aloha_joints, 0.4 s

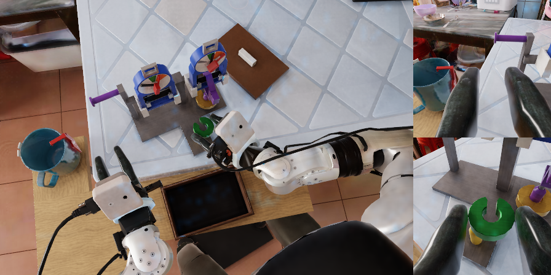R joints -33 -46 58 -33 59 10 -54, 284 -48 85, 88 27 -40, 28 -96 -2, 40. L joints -17 60 -24 -48 -59 19 54, 307 121 175, 98 -11 -15, -11 -99 -1, 21. Camera 141 43 680, 21 -13 -97, -54 -84 0
[-0.292, 1.050, -0.424, -0.838, -1.035, 0.324, 0.934, 0.26, -0.568, -0.801, 1.007, -0.572, 1.029, 0.177, -0.946, 0.49]

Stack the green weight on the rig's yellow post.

[-0.292, 1.050, -0.424, -0.838, -1.035, 0.324, 0.934, 0.26, -0.574, -0.816, 1.034, -0.576, 1.007, 0.177, -0.867, 0.00]
